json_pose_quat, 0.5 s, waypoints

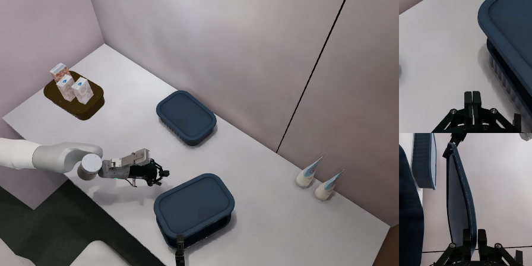R 396 -304 162, 76 64 9, -8 -4 100, 8. L 543 -125 134, 63 -62 -47, -73 -68 -8, 1. Camera 247 -481 1120, 43 31 -85, 59 -81 0
{"right": {"position": [0.396, -0.304, 0.162], "rotation": [0.320, 0.279, 0.613, 0.666], "gripper": 0.008}, "left": {"position": [0.543, -0.125, 0.134], "rotation": [0.174, 0.777, -0.362, 0.485], "gripper": 0.001}}

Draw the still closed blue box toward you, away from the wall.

{"right": {"position": [0.441, -0.323, 0.239], "rotation": [0.098, 0.464, 0.439, 0.763], "gripper": 0.000}, "left": {"position": [0.628, -0.033, 0.117], "rotation": [-0.090, 0.678, -0.442, 0.580], "gripper": 0.015}}
